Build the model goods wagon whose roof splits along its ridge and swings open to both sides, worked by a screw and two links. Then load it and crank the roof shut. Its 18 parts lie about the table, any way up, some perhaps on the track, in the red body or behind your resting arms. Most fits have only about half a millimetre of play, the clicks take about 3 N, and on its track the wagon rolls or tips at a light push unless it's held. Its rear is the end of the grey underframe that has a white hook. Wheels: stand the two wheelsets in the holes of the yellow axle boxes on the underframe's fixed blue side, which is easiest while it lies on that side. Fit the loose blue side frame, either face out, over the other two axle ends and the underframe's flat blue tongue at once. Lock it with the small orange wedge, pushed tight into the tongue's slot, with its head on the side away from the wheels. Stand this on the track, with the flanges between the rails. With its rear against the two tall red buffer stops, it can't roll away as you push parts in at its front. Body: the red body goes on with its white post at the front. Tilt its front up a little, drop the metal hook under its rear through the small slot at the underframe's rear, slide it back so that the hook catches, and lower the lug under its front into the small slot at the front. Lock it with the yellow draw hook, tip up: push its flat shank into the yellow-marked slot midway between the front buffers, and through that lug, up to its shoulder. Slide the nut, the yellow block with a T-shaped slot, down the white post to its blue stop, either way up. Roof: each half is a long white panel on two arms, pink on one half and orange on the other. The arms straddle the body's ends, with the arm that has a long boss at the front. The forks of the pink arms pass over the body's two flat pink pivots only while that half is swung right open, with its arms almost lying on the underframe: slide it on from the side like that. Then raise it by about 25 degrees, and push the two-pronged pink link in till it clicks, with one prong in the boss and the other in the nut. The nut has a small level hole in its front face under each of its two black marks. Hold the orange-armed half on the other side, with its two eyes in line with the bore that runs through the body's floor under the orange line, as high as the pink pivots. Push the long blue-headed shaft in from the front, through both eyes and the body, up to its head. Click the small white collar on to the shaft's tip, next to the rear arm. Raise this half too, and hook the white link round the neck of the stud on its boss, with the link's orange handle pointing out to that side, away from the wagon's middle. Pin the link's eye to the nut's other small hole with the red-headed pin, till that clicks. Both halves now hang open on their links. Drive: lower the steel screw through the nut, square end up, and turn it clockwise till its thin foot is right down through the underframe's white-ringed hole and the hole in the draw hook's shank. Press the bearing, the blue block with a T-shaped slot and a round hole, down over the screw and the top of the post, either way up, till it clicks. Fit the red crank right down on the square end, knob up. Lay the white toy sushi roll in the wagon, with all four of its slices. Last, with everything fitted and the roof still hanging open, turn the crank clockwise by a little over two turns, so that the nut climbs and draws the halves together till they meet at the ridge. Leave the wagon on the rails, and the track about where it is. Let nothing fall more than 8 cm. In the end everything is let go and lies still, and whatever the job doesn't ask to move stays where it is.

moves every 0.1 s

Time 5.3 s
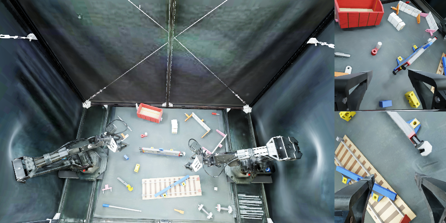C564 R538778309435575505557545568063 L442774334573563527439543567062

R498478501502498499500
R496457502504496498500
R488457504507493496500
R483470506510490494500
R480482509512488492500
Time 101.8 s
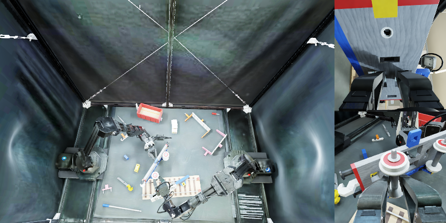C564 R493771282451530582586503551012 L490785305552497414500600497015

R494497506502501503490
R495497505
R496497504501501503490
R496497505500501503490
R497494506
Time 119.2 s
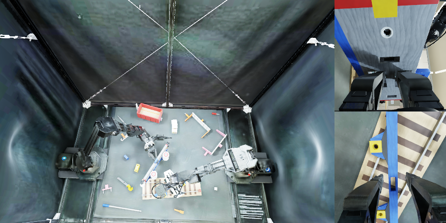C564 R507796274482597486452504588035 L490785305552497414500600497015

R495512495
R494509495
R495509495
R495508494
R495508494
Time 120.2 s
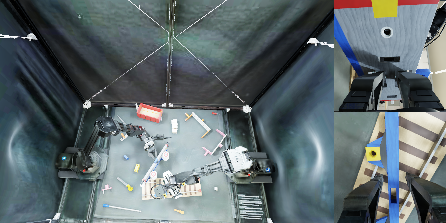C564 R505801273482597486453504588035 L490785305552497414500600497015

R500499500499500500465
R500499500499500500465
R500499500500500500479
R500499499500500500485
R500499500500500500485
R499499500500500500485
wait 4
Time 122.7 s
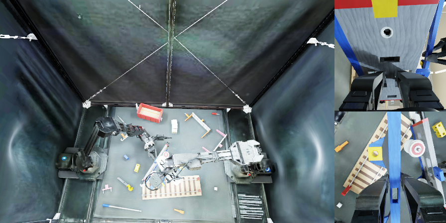C564 R499749282485597482435504576016 L490785305552497414500600497015

R481499527498484500490
R484501522498486500490
R485501524499489501490
R486501521499488501490
R487502518498489501490
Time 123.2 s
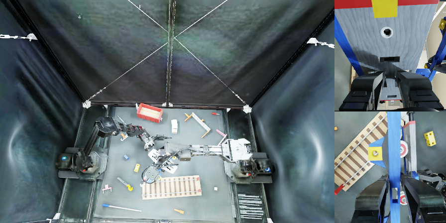C564 R492750291489597479420504559016 L490785305552497414500600497015

R490501516498492500490
R494504511499496500490
R498507504
R499508501
R500510500
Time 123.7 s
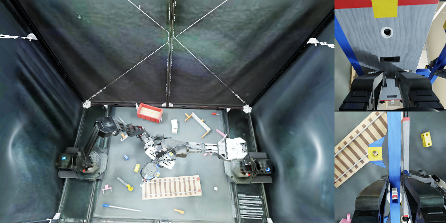C564 R490752295490597478417504555016 L490785305552497414500600497015

R501511500499499499490
R502510500
R501506500
R501504501
R501500500
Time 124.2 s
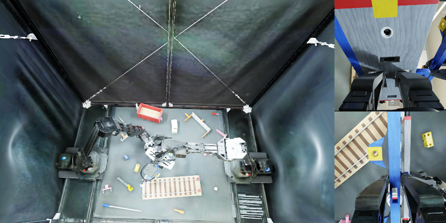C564 R490754295491597478416504554016 L490785305552497414500600497015

R501497499499500500490
R500497499
R500497499
R500497499
R500497500
R500498500
R500497500
R500497500
R500497500
R500497500
R500497500
R500498500
R500497499
R500497499
R494500504500500502490
R487503508
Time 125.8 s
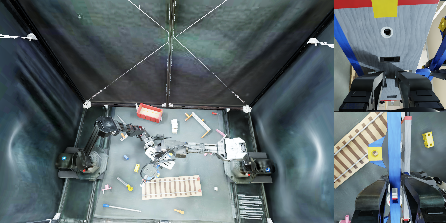C564 R490754295491597478416505554016 L490785305552497414500600497015

R483504511501499503490
R483504512501500503490
R488502510
R493505506
R497507504
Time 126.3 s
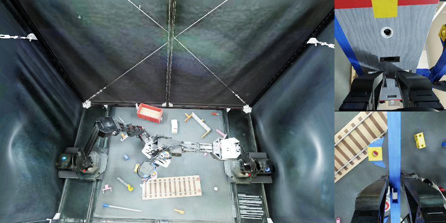C564 R484757298488597479416501554016 L490785305552497414500600497015

R498507503
R501510503
R501511503
R501507502
R502506502
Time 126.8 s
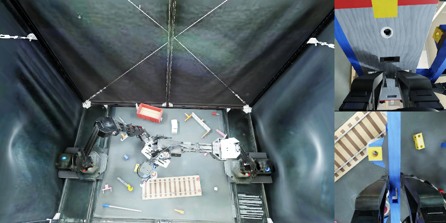C564 R484759298487597479416500554016 L490785305552497414500600497015

R502501500
R501497499
R501496499
R500497499
hold
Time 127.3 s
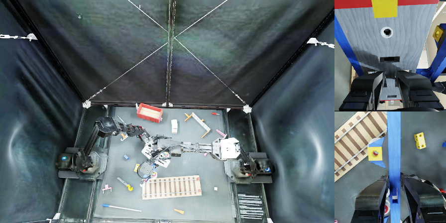C564 R484759298488597479416501554016 L490785305552497414500600497015

R499498499
R499498499
R499497499
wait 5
R501500500499499502490
R501500502498499504490
R502499502498500503490
R502495504
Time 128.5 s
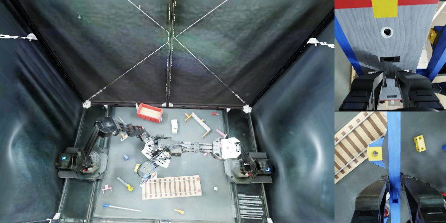C564 R484760298486596477415501553016 L490785305552497414500600497015

R502495503
R501496502
R501496502
R502496502
R502496502
R502496502
R502495502
R502496502
R502495502
R502496502
R502495502
R502496502
R502495502
R502497502
R501497502
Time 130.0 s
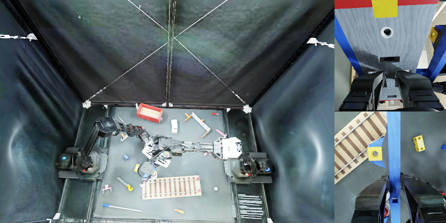C564 R484759298485596477416500554016 L490785305552497414500600497015

R501498501
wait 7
R499503502500500499490
R498505503
R499508502499500499490
R499512500
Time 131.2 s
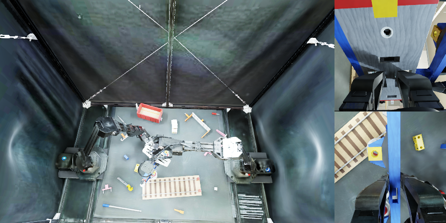C564 R484759299485596476416500554016 L490785305552497414500600497015

R500513500
R501513499
R500514500
R500515500
R500515501
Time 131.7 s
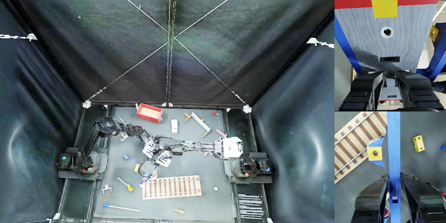C564 R484760298484596476416499554016 L490786305551498414500600498015

R501518500500499497490 L500498501
R501518500500499496490 L500498501
R501517501501500496490
R500514500501500497490
R500509499
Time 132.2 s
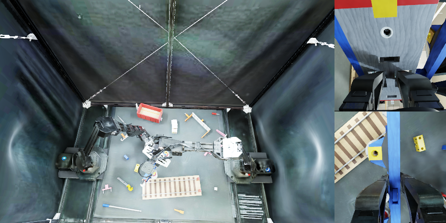C564 R484761298484596476415500553016 L490785305552497415501600497015

R499506499 L499501498
R499507498 L499502498
R499506498 L499502499
R499507498 L499502498
R499508499 L499502498
R499507499
R499505499 L499501499
R499503499 L499501498
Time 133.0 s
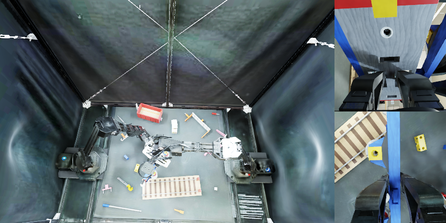C564 R484762298485596476415500553016 L490785305552497415501600497015

R499504499 L499502499
R499504499 L499502499
R499503499 L499502498
R499504499 L499502499
R499504499 L498501498
R499504499
R499504499 L498501499
R499503499
R500503498 L499501499
R500503498
R499503499
R500503499
R499503499
R499502499
R500502500
R499502499
R500502499
hold
R499502499
R500502499
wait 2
R499502499
R499501501497500503490
R499499501494500505490
R500500500495500504490
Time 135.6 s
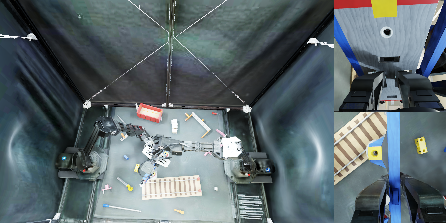C564 R484764298483595473415500553016 L490785305551498414500600497015

R502500498497500502490
R501505498 L502499501
R501509498499499499490
R501510498
R501511499 L502498501
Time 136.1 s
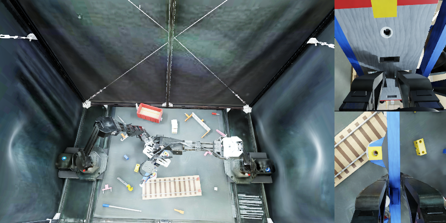C564 R484764298482594471415500553016 L490786305551498414500600498015

R501512501500500499490 L501498501
R501513503 L501499500
R501513504 L502499501
R502513503 L501498501
R503513501
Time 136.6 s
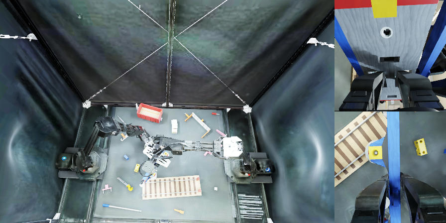C564 R484765298481594471415500553015 L490786305551498414500600498015

R502513498 L502499501
R502511498
R502510498 L501498501
R502507500 L501498501
R502505502 L502498501
R502504501 L502498501
R501504500 L501498501
